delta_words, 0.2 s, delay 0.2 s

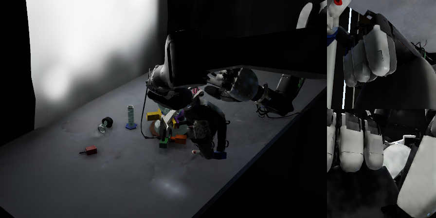R 128 578 1127, -93 37 6, 36 81 46, 44, tips 43 108 70, 46 39 76, 27 74 5, 40 74 -9, 51 73 -27. L 132 653 878, 59 33 -74, 59 45 67, 34, tips 35 -103 70, 35 -42 72, 12 -75 5, 24 -76 -10, 38 -77 -26. Camera 737, 0 51 86, 100 0 0

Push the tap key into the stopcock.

R right 20 up 3 near 47 tipaway 7 ccw 8 tipright 2 open 6t500499500i500500500r500500500 L left 9 up 4 near 11 tipnear 11 ccw 2 tipleft 1 close 34t500500500l500500500
